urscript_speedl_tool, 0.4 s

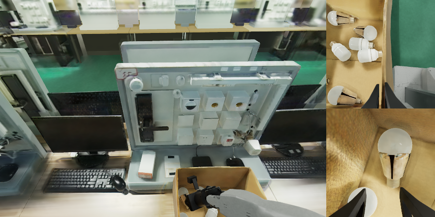R 132 877 328, -37 89 26, 89 25 39, 42. L 137 732 128, 67 74 5, 8 0 -100, 7. Base. Camera 980, 0 64 77, 100 0 0

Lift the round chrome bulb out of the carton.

speedl(in_tool([-0.015, 0.024, 0.044, -0.02, 0.00, 0.00]), a=5) # right
rq_move(138) # right
speedl(in_tool([0.004, -0.002, -0.003, 0.00, 0.00, 0.00]), a=5) # left
rq_move(236) # left
set_base([0.000, 0.000, 0.000])
